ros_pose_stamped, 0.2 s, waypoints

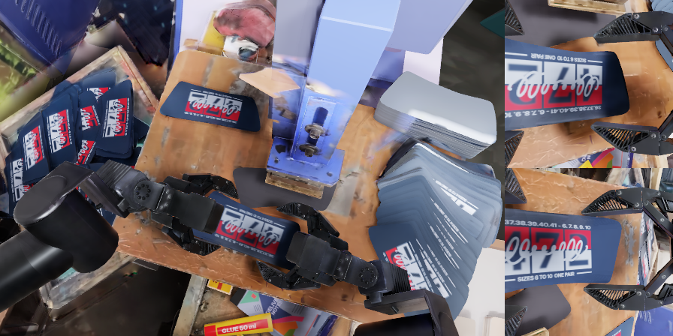R 304 27 59, 23 71 -66, 97 -16 16, 98. L 312 107 60, 8 -55 -83, -98 13 -17, 91. Camera 171 25 841, 31 7 -95, 23 -97 0
right_pose: {position: {x: 0.3038, y: 0.0269, z: 0.0589}, orientation: {x: -0.674, y: -0.615, z: -0.356, w: 0.203}}
right_gripper: {position: 0.0980}
left_pose: {position: {x: 0.3122, y: 0.1069, z: 0.0600}, orientation: {x: 0.613, y: -0.736, z: 0.244, w: 0.151}}
left_gripper: {position: 0.0915}

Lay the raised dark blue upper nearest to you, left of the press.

right_pose: {position: {x: 0.2960, y: -0.0014, z: 0.0796}, orientation: {x: -0.675, y: -0.615, z: -0.356, w: 0.200}}
right_gripper: {position: 0.1030}
left_pose: {position: {x: 0.3026, y: 0.1496, z: 0.0512}, orientation: {x: 0.613, y: -0.736, z: 0.244, w: 0.151}}
left_gripper: {position: 0.0781}
